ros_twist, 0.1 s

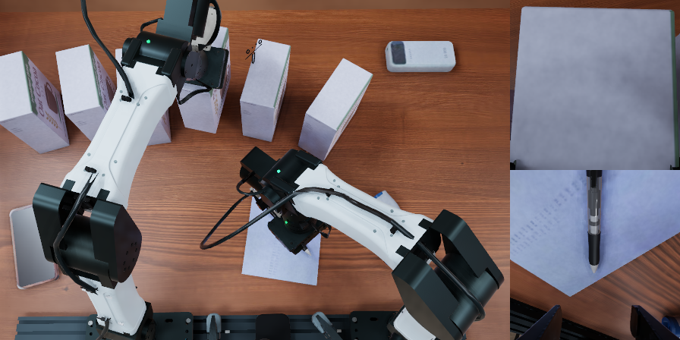R 171 -64 84, -19 -17 -97, 64 -77 1, 45. L 470 124 207, 49 -9 -86, -22 -97 -2, 61. Camera 33 26 911, 31 0 -95, -1 -100 -1

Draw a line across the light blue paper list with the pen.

right_twist: {linear: {x: -0.006, y: -0.007, z: -0.032}, angular: {x: -0.02, y: 0.02, z: 0.01}}
right_gripper: {position: 0.045}
left_twist: {linear: {x: -0.005, y: 0.002, z: 0.000}, angular: {x: 0.00, y: 0.00, z: 0.00}}
left_gripper: {position: 0.019}
